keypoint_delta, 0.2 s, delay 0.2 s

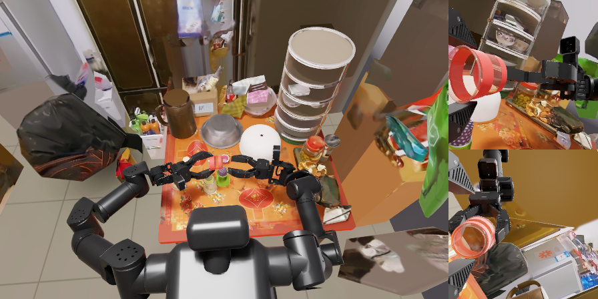R 1 981 605, -98 1 19, 17 42 89, 89. L -72 1008 635, 89 12 44, 7 91 -40, 74. Camera 1224, -2 82 57, 100 2 0

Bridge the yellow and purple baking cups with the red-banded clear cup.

R500500500501502504499498496 L505499490517462489494479495
